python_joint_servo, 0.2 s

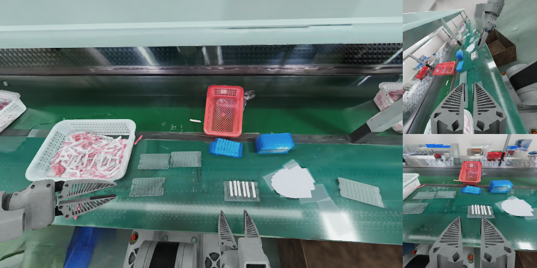R joints -114 -5 7 -164 9 -73 0, 377 -236 85, 74 4 -67, 5 -100 0, 59. L joints 100 66 -14 -126 -12 -5 -47, 417 112 164, 37 -75 -55, -83 0 -56, 26. Camera 332 -165 611, 53 6 -85, 5 -100 -4
right.servo_j([-1.982, -0.084, 0.120, -2.866, 0.156, -1.269, 0.008])
right.gripper.move(0.059)
left.servo_j([1.744, 1.157, -0.250, -2.197, -0.210, -0.090, -0.813])
left.gripper.move(0.026)

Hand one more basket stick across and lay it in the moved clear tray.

right.servo_j([-2.003, -0.082, 0.128, -2.876, 0.157, -1.256, 0.013])
right.gripper.move(0.060)
left.gripper.move(0.027)
